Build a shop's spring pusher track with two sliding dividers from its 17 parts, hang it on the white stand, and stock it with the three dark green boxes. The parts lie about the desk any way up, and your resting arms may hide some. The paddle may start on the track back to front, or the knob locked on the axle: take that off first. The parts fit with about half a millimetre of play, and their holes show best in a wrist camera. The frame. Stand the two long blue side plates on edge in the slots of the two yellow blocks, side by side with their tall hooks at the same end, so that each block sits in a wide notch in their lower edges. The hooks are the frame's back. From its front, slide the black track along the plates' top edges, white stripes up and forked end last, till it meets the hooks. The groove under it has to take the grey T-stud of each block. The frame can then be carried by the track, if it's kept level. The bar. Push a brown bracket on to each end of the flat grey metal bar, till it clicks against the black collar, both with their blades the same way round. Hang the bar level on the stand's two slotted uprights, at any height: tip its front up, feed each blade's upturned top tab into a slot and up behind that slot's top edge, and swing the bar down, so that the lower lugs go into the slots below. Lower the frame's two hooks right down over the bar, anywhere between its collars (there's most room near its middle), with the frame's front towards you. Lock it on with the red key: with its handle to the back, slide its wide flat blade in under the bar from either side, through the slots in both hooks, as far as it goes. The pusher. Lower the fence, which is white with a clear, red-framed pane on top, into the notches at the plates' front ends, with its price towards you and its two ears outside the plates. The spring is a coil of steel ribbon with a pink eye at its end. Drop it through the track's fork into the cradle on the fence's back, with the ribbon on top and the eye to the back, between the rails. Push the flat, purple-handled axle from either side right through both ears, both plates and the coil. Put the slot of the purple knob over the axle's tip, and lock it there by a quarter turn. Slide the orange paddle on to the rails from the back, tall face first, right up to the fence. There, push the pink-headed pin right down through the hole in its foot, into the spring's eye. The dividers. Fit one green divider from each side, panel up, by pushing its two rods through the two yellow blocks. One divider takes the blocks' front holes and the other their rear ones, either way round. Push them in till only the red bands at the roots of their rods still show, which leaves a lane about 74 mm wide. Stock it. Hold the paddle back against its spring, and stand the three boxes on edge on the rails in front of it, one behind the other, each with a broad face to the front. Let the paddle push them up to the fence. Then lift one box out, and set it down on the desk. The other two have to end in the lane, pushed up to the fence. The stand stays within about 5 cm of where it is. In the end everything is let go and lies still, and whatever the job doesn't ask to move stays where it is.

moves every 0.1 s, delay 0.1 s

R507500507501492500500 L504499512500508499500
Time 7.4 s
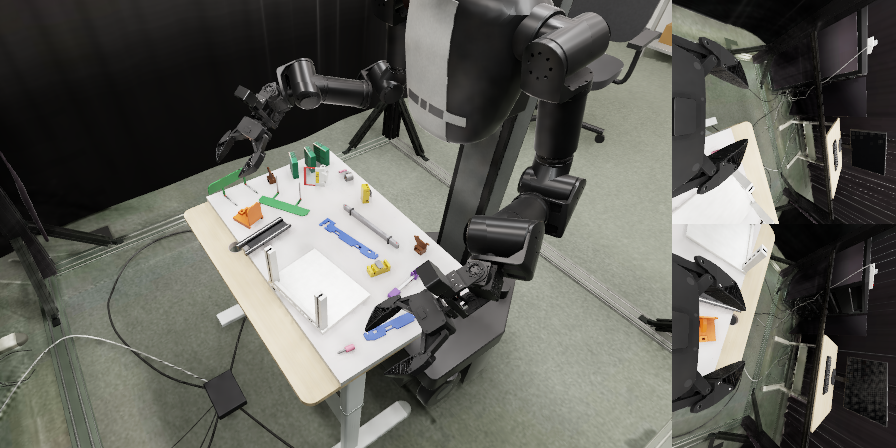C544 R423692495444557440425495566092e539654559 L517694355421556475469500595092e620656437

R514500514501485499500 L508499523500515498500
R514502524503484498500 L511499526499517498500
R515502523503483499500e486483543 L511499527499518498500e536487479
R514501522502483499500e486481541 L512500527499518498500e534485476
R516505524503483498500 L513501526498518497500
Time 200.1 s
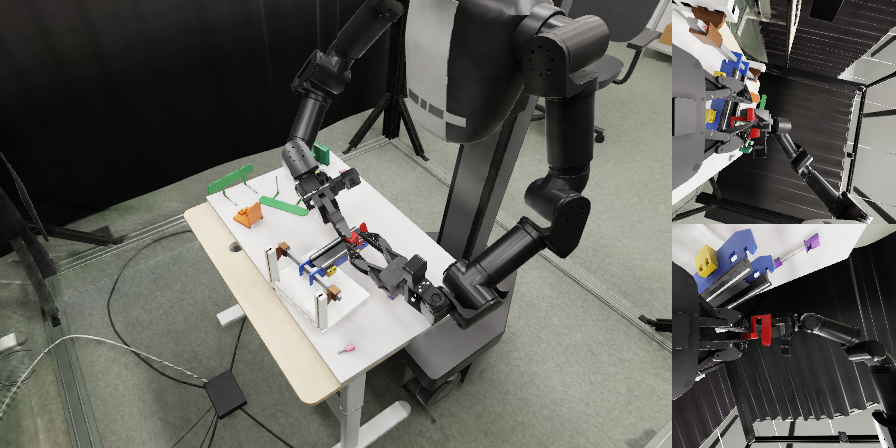C544 R511696435542492410473404496011e498642545 L512697438432491573573476564038e616654424

hold
L503501496
L507501492
L507501490
L504501493
L503501495
L504500494
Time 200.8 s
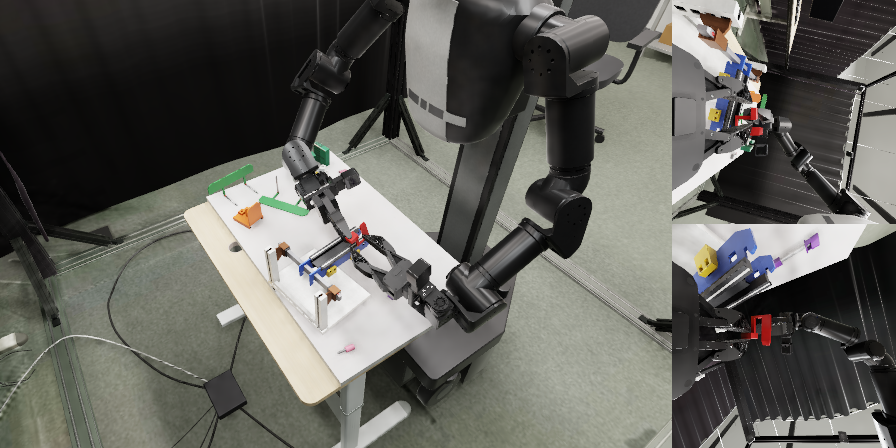C544 R511696435542492410473404496012e498642545 L514698436433491573573476564038e616653423

L505500492
L506501492
L505501493
L503501495
L501500497
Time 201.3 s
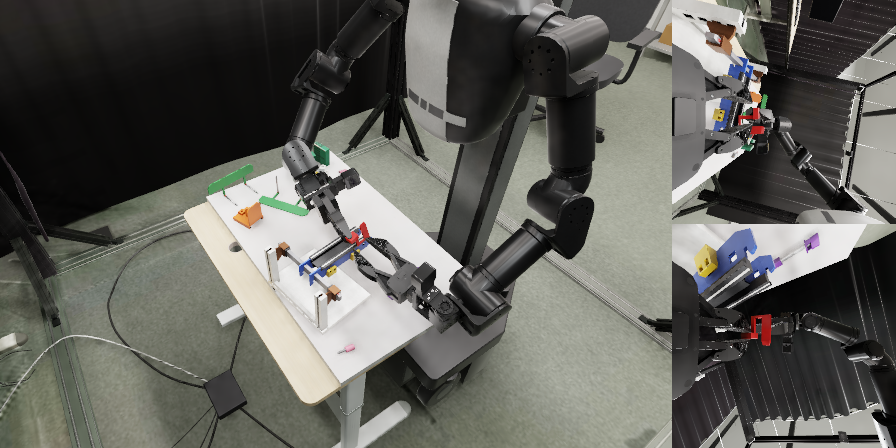C544 R511696435542492410473404496012e498642545 L516698434433491573573476564038e617653422

L501500498
L501500498
L500500498
L500500498
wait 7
R487502496505497505490 L507501492495498494500
R475503492510494511490 L515502484489497488500
R471498490510494514490 L522501482486498487500
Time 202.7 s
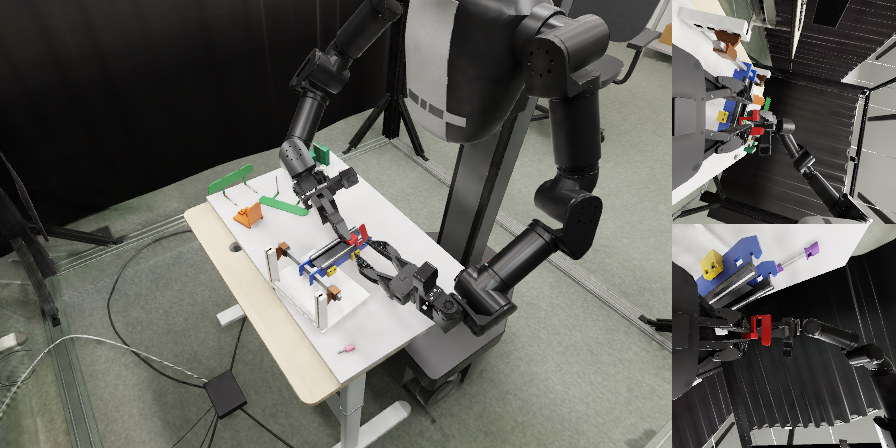C544 R509698435545499411478403490012e496640544 L517699430430498572569474567038e622651420

R478497493510495514490 L520500484486497487500
R484498495511494513490 L520500485487497487500
R485497495511494513490 L520500485487498487500
R484496493510495514490 L520501483486497487500
R484496494510495514490 L519500483486497488500
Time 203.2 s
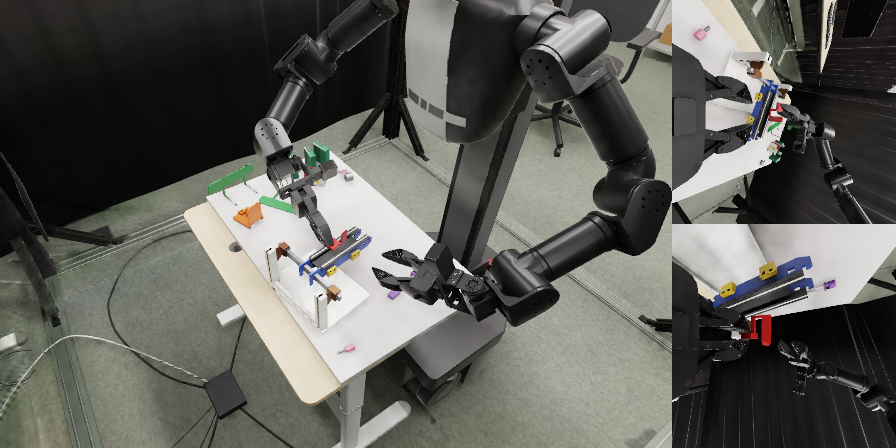C544 R498699432550532420507406466012e487632543 L528700419430536561557476579038e643636409

R484496494510495514490 L520500484487498487500
R484496494510495514490 L519500484487497487500
R485497494511496514490 L518499483486497487500e514475489
R486497494511496514490 L519499484487497487500e511479490
R487497493510496514490 L517498482487497488500
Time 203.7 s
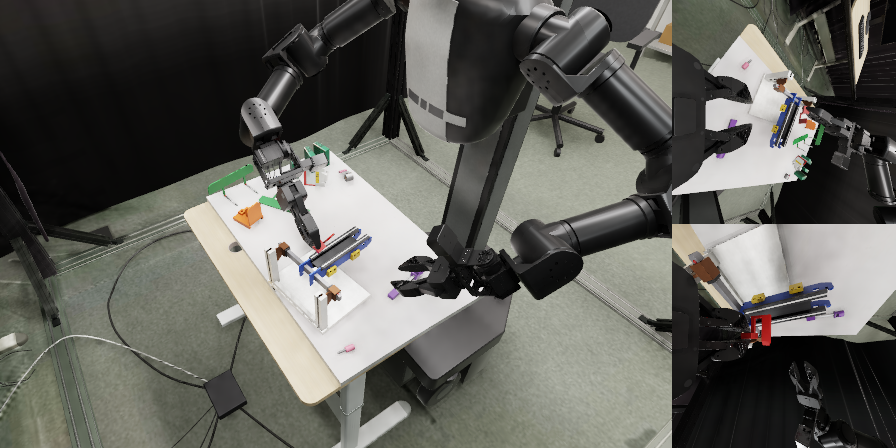C544 R490699430544558432530419451012e482626540 L537702410438563547547483586038e652623402

R486498493510497515490 L517499483487497487500
R486498493510497515490 L517499483486497487500
R487497494510497514490 L516498484486497488500
R486497493510498514490 L516499484487497488500
R486498493510498515490 L516499483487497488500
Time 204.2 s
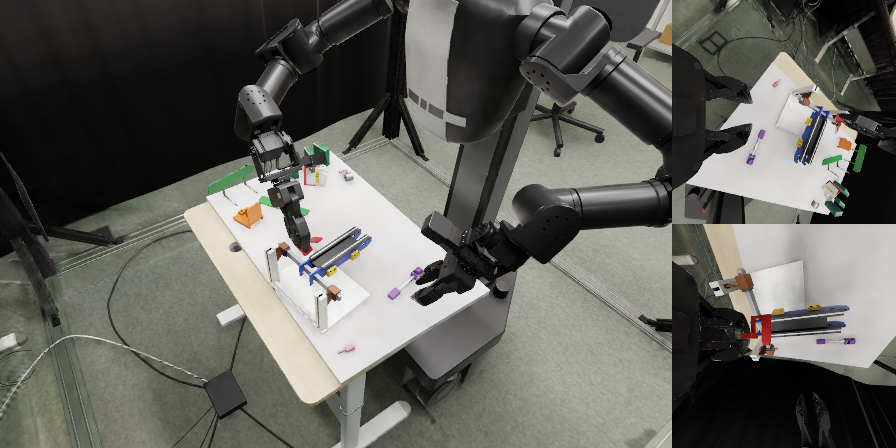C544 R482700428528580447552441438012e479621534 L547702400454585524537494593038e653615396

R488499493510498515490 L508498491492499494500
R488498493510499515490 L499497501
R487499494510499515490
R487500493510499515490
R484507493510500516490
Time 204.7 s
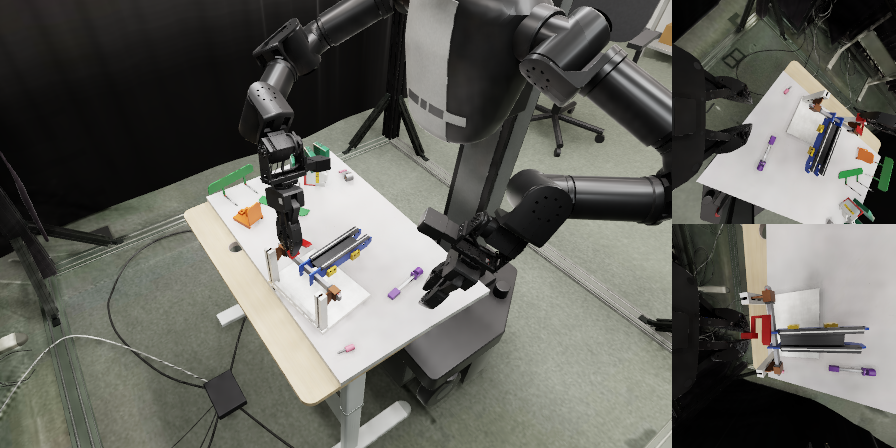C544 R474700425504593465565471430012e479618525 L550702396460591515535500594038e650614394

R483513494510500516490
R485523496509500513490
R486530495507500511490
R491522499505500507490
R497517500502500502490
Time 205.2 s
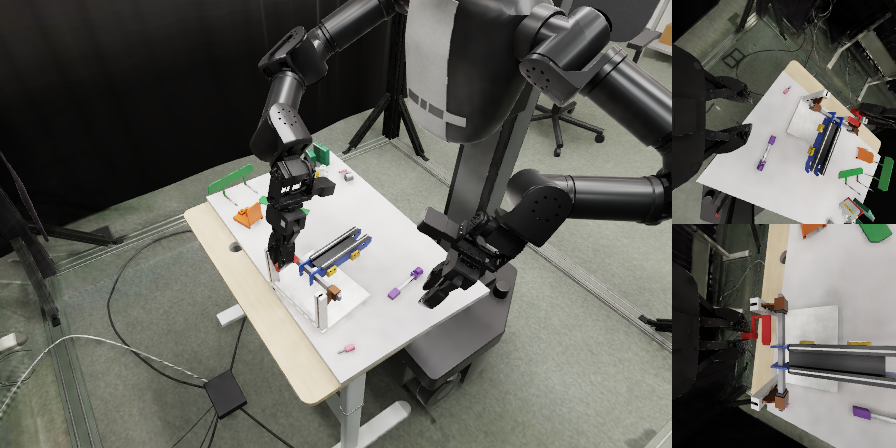C544 R466710423481596479569498427012e484618512 L550702397460591515535500593038e650614394

R497518500501500501490
R498521501
R501519500
R500512501
R502509504
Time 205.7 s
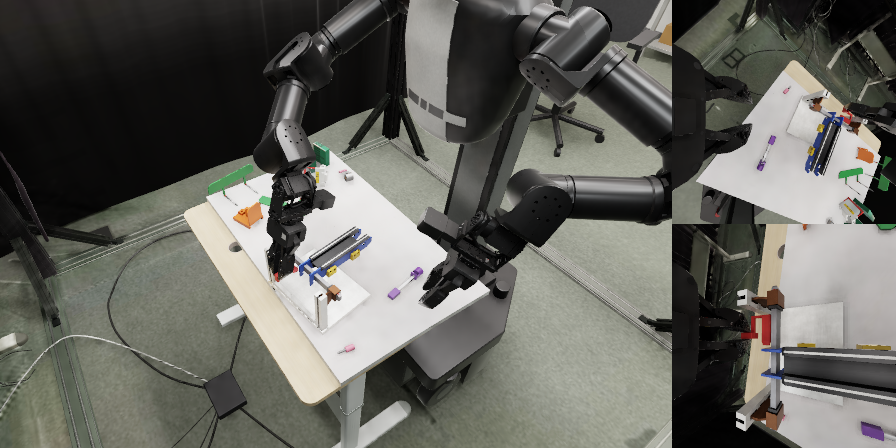C544 R465718422480596480569499427012e487620508 L550702397460591515535500593038e650614394

R504509504
R505508505
R504504505
R504501506
R505501506
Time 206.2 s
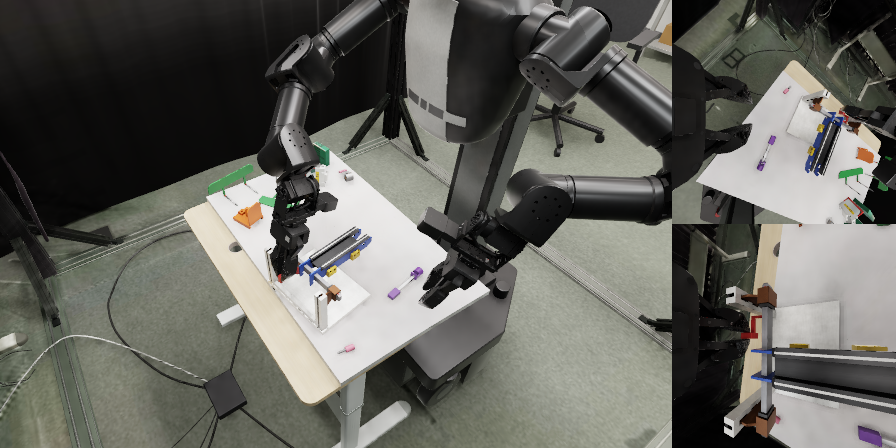C544 R467721424480596480569499427012e487622509 L550702397460591515535500593038e650614394

R506500505
R506499505
R504500503
hold
hold
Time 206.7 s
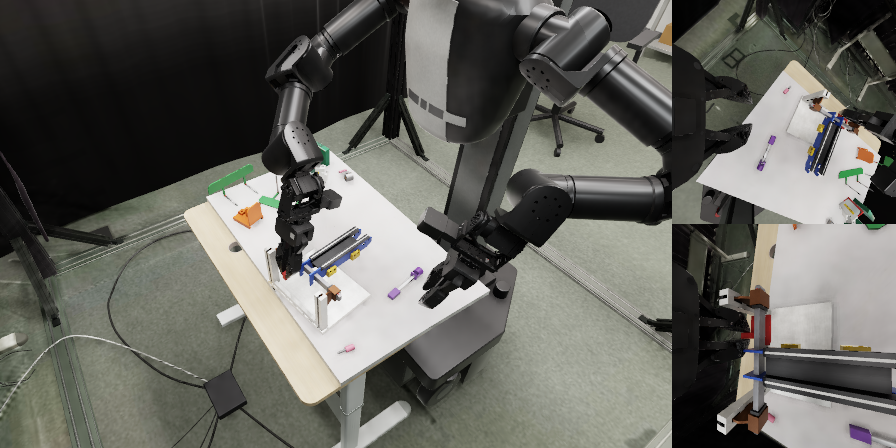C544 R470721426480596480569499427012e487623513 L550702397460591515535500593038e650614394

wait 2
R500498500
R500497500
R500497499
R500497499
R500498499
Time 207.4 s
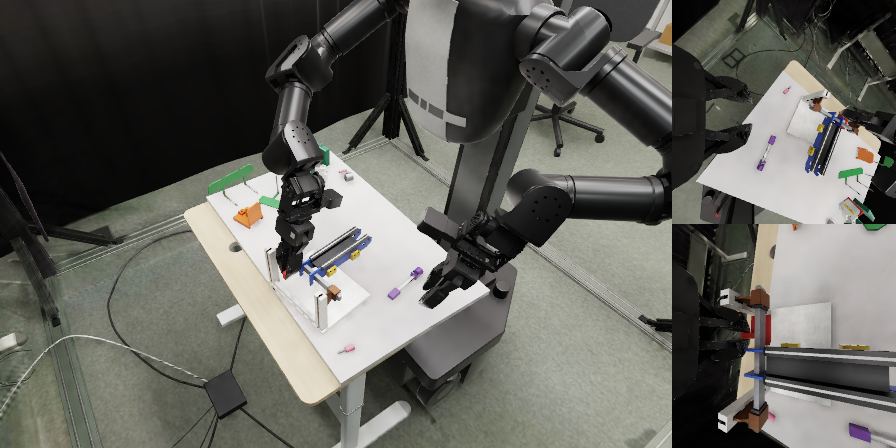C544 R470720426480596480569499427012e487623513 L550702397460591515535500593038e650614394

R501498498
R501498498
R502498497
R502499496
R502499496
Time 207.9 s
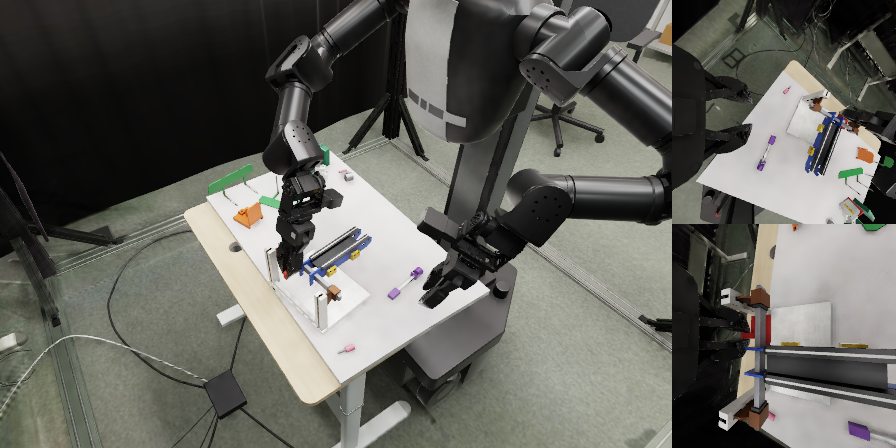C544 R471720426480596480569499427012e487623513 L550702397460591515535500593038e650614394

R501499497
R501499497
R502499497
R502499497
R502499497
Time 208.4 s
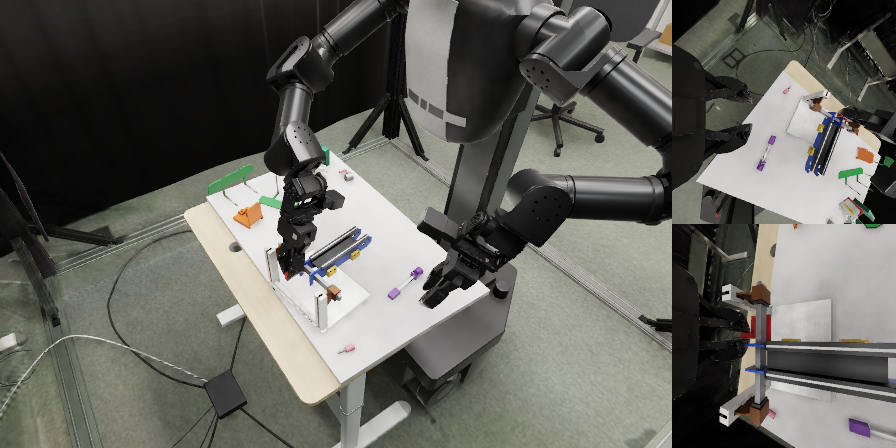C544 R471719425480596480569499427012e487623512 L550702397460591515535500593038e650614394

R503500497
R503500497
R503500497
R503500498
R502500498
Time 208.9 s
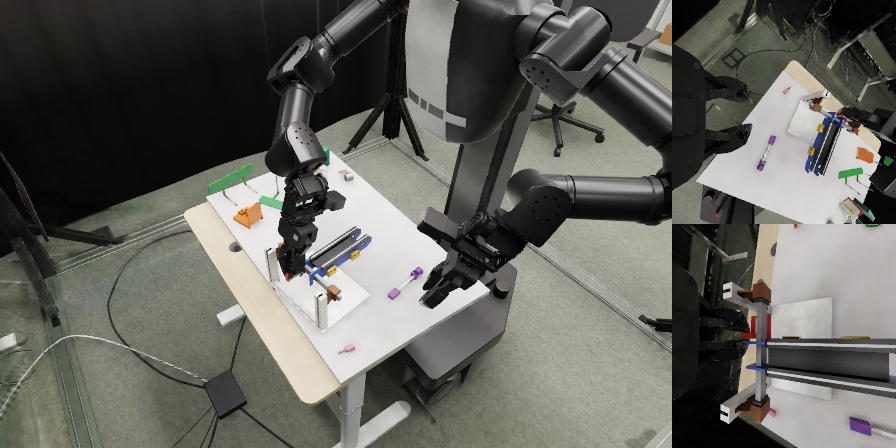C544 R472719424480596480568500427012e488623511 L550702397460591515535500593038e650614394

R502500499
R502500499
R502500499
R502500499
R502500499
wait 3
R502500498
R504500496
R504500496
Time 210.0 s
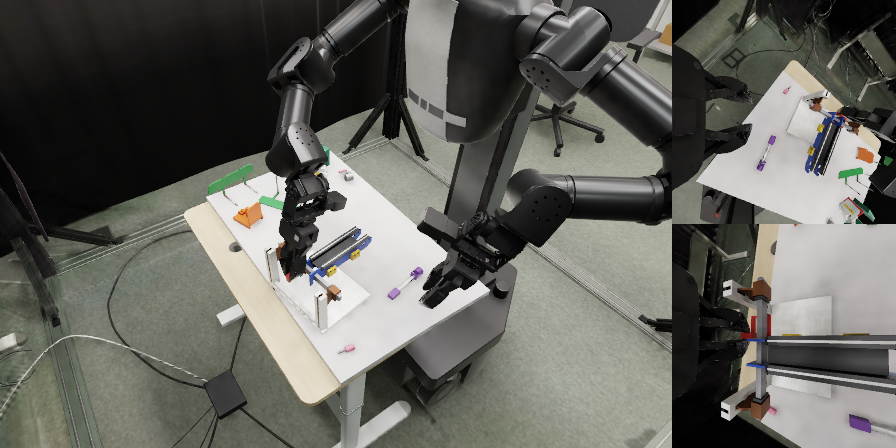C544 R473719423480596480569499427012e488623510 L550702397460591515535500593038e650614394

R504501496
R504501496
R503500497
R503501497
R504501496500500501490
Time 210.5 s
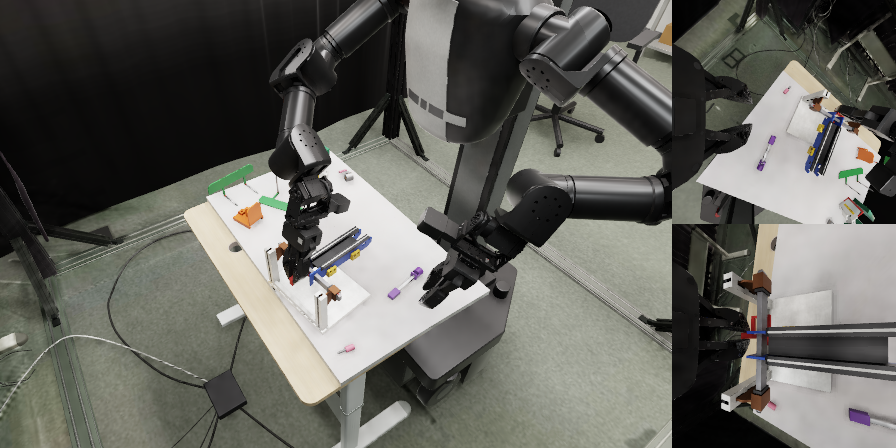C544 R475719421480596480569499427012e489623508 L550702397460591515535500593038e650614394

R504501497
R503501498
R503500497
R503501497
R503501497
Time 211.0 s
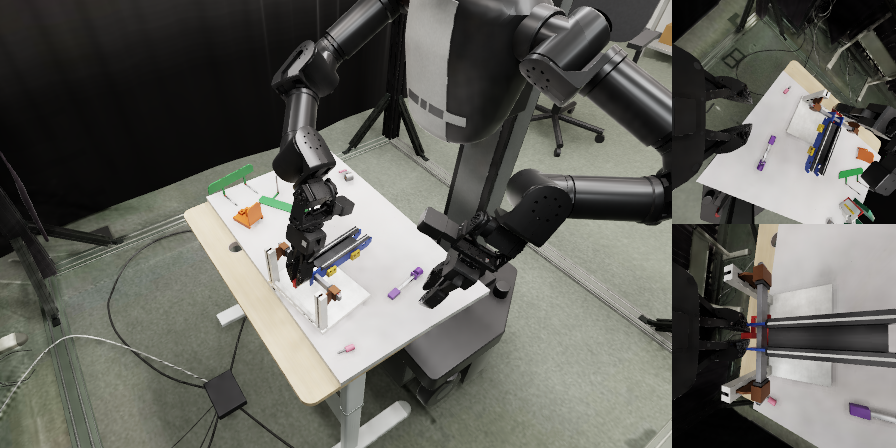C544 R477719418480596480569499427012e491623506 L550702397460591515535500593038e650614394

R503501497
R503501497
R503501497
hold
Re498496498
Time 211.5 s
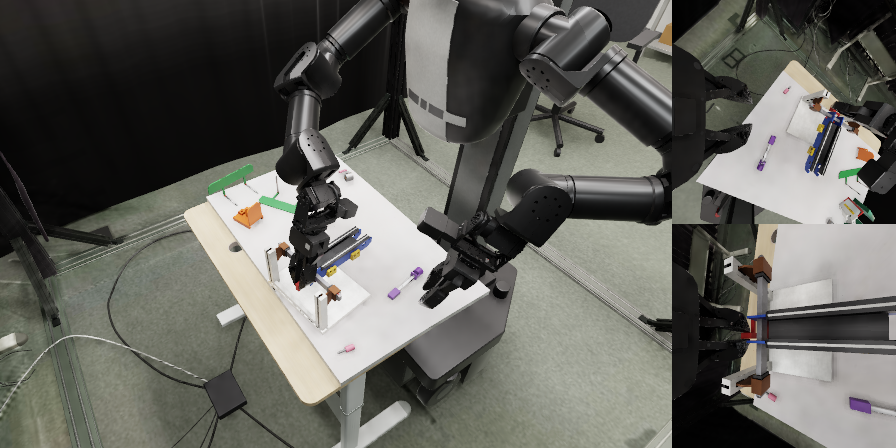C544 R479719416480596480569499427012e492623504 L550702397460591515535500593038e650614394

R499501502e498496499
R498501502
R498501502
R499501502
R498501503
R498501502
R498501502
R498501503
R498501503
R499501502
R499501502
R499501501
R500501500
R501501499501501501490
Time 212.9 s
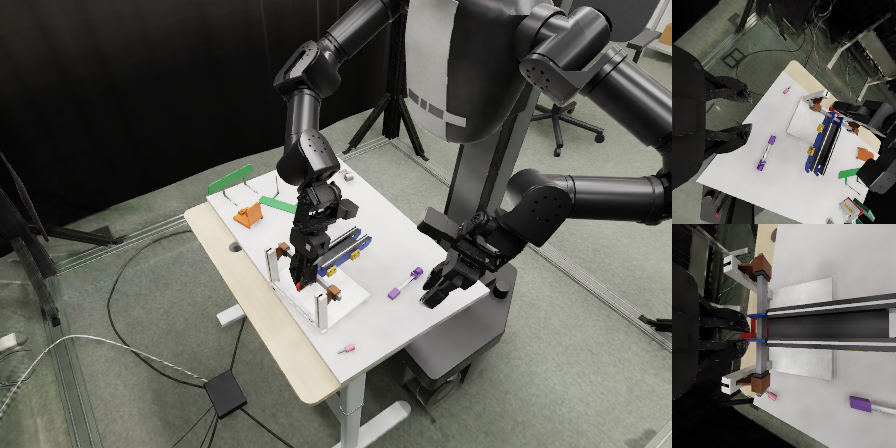C544 R479719416480596480569499427012e492622504 L550702397460591515535500593038e650614394

R502501499
R502501499
R502501499
R502501499
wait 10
R502501499500500500514
R501501499500500500514
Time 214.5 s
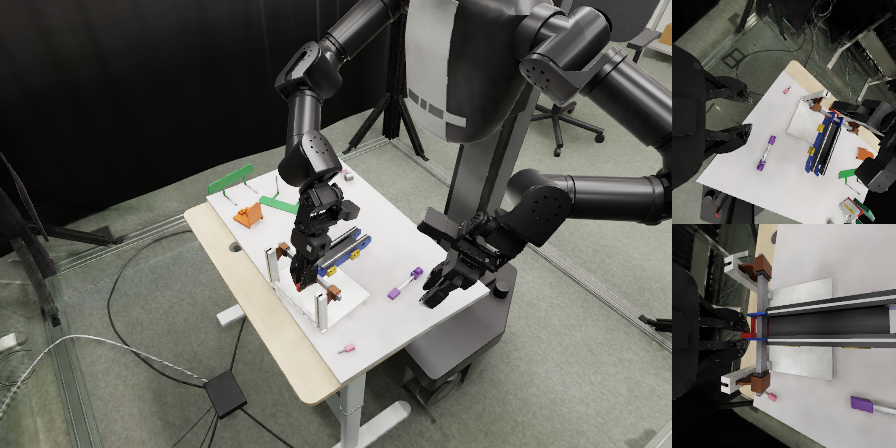C544 R479719416478596481568501427012e492623503 L550702397460591515535500593038e650614394

R501500500500500500511
R499500502500500500505
R498501502
R497501502
R497500502
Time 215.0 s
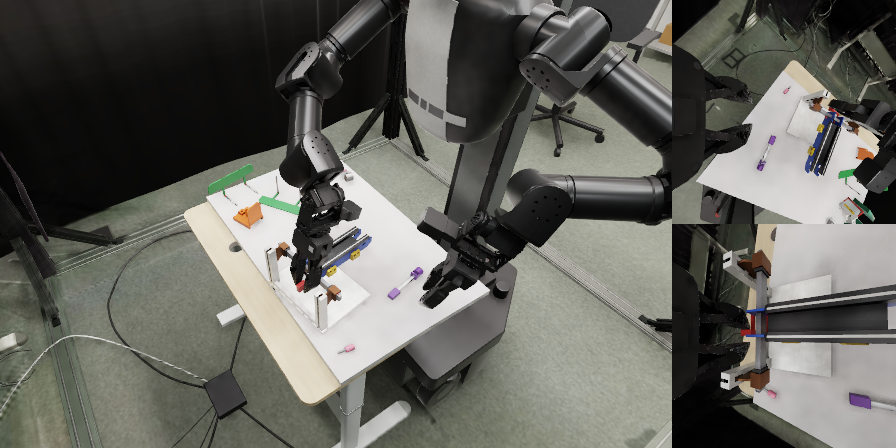C544 R480719415479596480568500427024e492623504 L550702397460591515535500593038e650614394

R500486506
R503472509
R501462519499503498500
R499458530499505496500
R494458539499506496500
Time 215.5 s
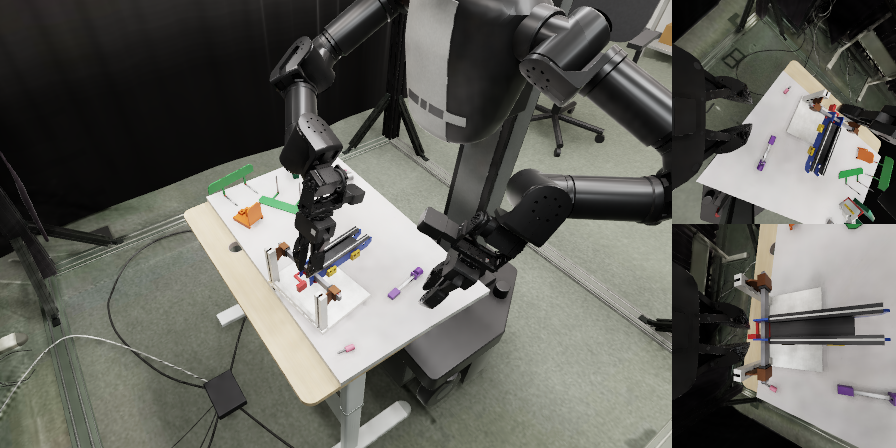C544 R482706423481596482565498424024e486622515 L550702397460591515535500593038e650614394

R496458540498506496500
R496461543498507495500
R496463545498508495500
R495474541499507495500
R496484537499506496500
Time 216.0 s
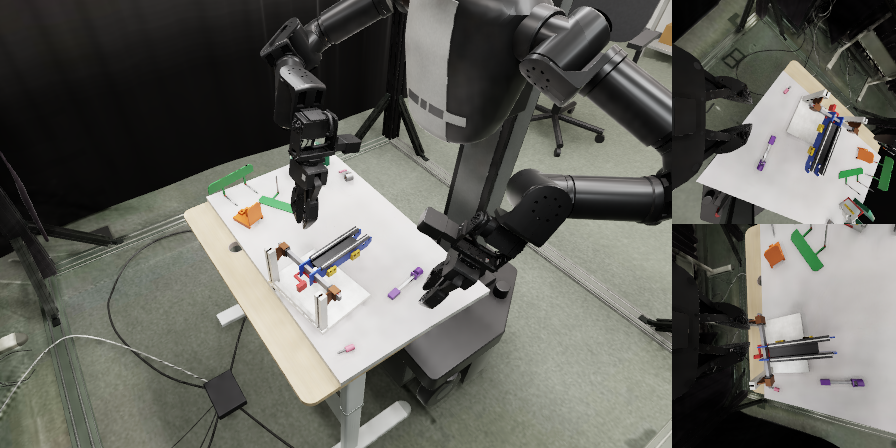C544 R481687444488598481555490417024e479620538 L550702397460591515535500593038e650614394

R495488536500506496500
R497492525500504498500
R495495525500505498500
R497498533500506496500
R494498538500507496500
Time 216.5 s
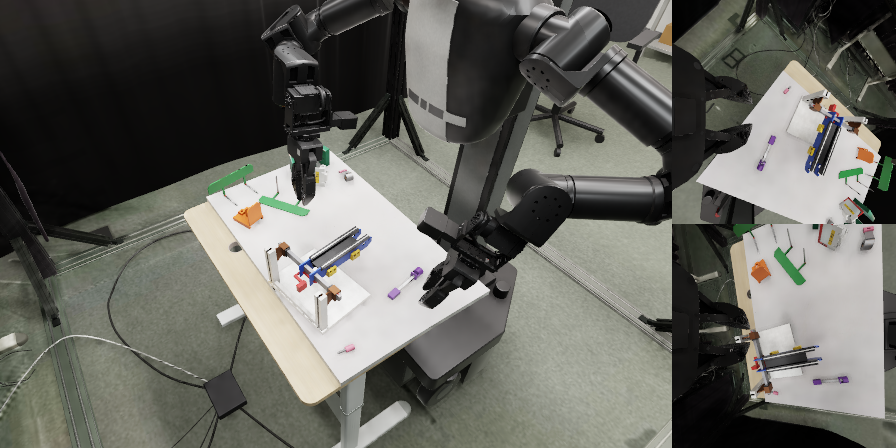C544 R480684458493598481547487413024e478618553 L550702397460591515535500593038e650614394

R497498526500504498500
R497499526501505498500
R497499532500506496500
R495500539500507496500
R496500528501505497500
